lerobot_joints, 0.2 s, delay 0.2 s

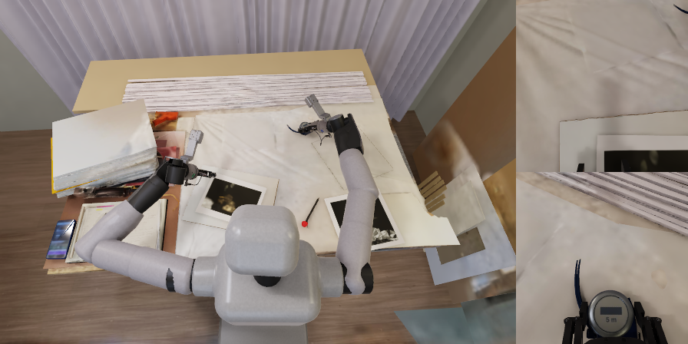R joints 84 19 -97 -23 71 32 34, 738 -197 32, 56 36 -75, 53 -85 0, 57. L joints -64 73 61 -116 -129 55 45, 448 241 78, 45 -24 -86, -28 -95 12, 47. Camera -149 19 1083, 52 1 -86, 1 -100 -1
{"right_j1.pos": 84.0, "right_j2.pos": 19.2, "right_j3.pos": -97.1, "right_j4.pos": -22.7, "right_j5.pos": 71.2, "right_j6.pos": 32.3, "right_j7.pos": 33.7, "right_grip.pos": 81, "left_j1.pos": -63.8, "left_j2.pos": 73.5, "left_j3.pos": 61.0, "left_j4.pos": -115.9, "left_j5.pos": -129.3, "left_j6.pos": 54.6, "left_j7.pos": 44.7, "left_grip.pos": 67}

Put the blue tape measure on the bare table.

{"right_j1.pos": 85.7, "right_j2.pos": 20.3, "right_j3.pos": -97.0, "right_j4.pos": -24.7, "right_j5.pos": 71.2, "right_j6.pos": 34.0, "right_j7.pos": 33.6, "right_grip.pos": 72, "left_j1.pos": -63.8, "left_j2.pos": 73.5, "left_j3.pos": 61.0, "left_j4.pos": -115.9, "left_j5.pos": -129.3, "left_j6.pos": 54.6, "left_j7.pos": 44.7, "left_grip.pos": 67}
